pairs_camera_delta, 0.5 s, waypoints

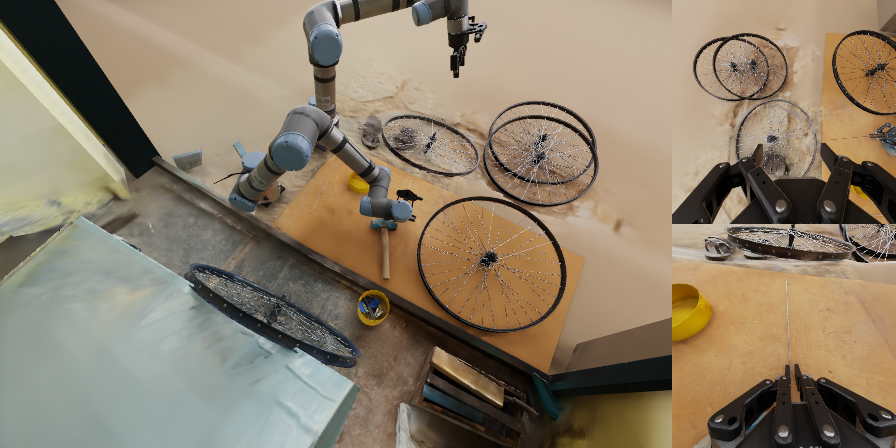R 293 -38 1446, 18 3 98, 93 30 -18, 12. L 511 -631 1317, 31 60 73, -44 77 -45, 87. Camera 1251, 0 -51 -86

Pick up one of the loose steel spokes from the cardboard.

R: position x=-1 y=+2 z=+11 rotation rx=+0.1 ry=-0.2 rz=+0.1 grip=-1 | L: position x=+0 y=+0 z=+0
